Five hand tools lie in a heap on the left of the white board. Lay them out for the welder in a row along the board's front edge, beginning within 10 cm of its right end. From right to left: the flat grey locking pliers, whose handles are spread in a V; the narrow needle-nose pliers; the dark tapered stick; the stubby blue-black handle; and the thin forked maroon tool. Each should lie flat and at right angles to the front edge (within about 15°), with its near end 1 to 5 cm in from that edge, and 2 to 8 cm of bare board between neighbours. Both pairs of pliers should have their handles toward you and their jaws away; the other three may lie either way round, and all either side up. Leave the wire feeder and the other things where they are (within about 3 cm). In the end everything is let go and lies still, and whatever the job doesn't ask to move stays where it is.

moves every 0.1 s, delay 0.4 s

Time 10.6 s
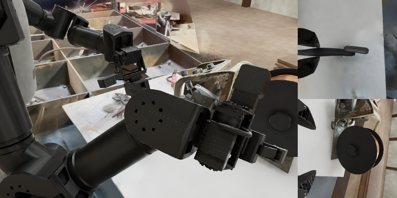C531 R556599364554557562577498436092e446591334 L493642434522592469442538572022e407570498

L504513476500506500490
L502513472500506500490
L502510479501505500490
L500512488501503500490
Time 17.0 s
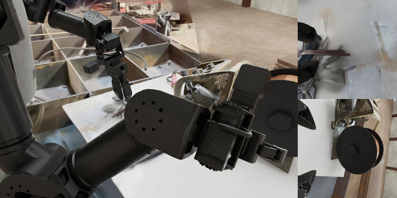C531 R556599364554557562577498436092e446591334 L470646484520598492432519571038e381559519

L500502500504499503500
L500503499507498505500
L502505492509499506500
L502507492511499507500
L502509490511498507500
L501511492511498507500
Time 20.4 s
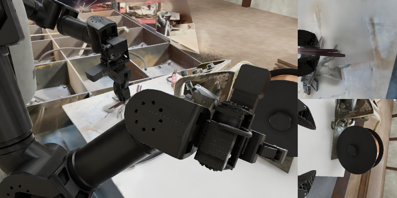C531 R556599364554557562577498436092e446591334 L468643476504599514431492572017e394564512

L490507463495507502490e510501494
L492511468497507502490
L493514470497506502490
L492515476497505502490
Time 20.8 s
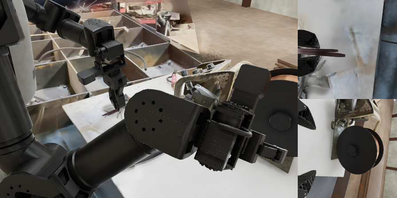C531 R556599364554557562577498436092e446591334 L464644461502600507438496578017e396566509

L494512482498504501490
L497513491
L498514496
L498513499
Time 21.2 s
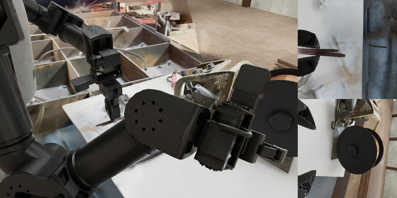C531 R556599364554557562577498436092e446591334 L461648449500600502445498584017e399568506

L499511498
L499509498
L499507498
L499507498
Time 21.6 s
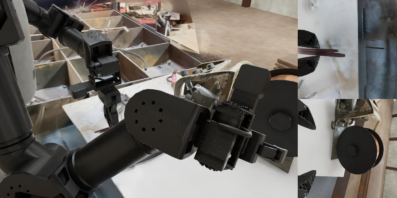C531 R556599364554557562577498436092e446591334 L460653446500600501447499585017e400570504

L499505498
L499505499
L499506499
L499505499
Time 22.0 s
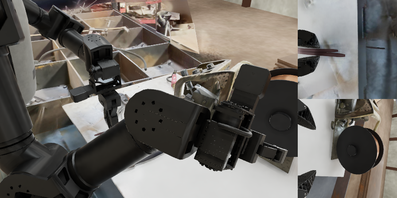C531 R556599364554557562577498436092e446591334 L460656445500600501447499585017e400571503

L499503499499500501518
L500501499499500500518
L500500499500500500515
L500500499500500500507
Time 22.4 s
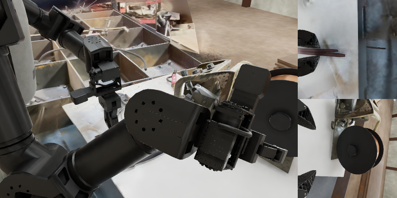C531 R556599364554557562577498436092e446591334 L460658445500600501447499585017e400571502

hold
hold
hold
hold
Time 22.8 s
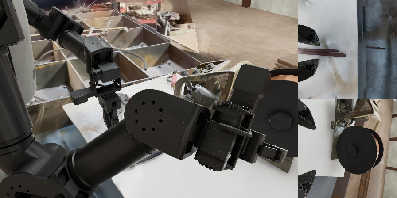C531 R556599364554557562577498436092e446591334 L459658445499600501447499585032e400571502

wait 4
L500486500
L500472500
L504468510501508498530
L505472520501516497530
L505482528502518497522
L506489528502518496509
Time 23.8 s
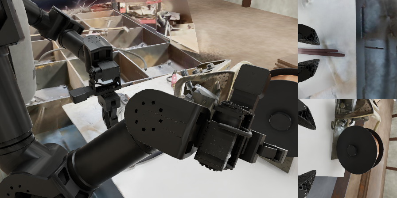C531 R556599364554557562577498436092e446591334 L459655445498600500447499585033e400570503

L504495528502518496500
L503498529502519497500
L503499529502519497500
L504498529501518497500
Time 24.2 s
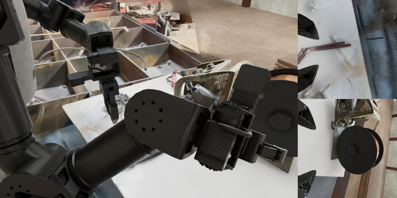C531 R556599364554557562577498436092e446591334 L460646451503600501467500594061e400563509

L503498528501518497500
L503499529501518497500
L502499528500518497500
L503498528500518497500
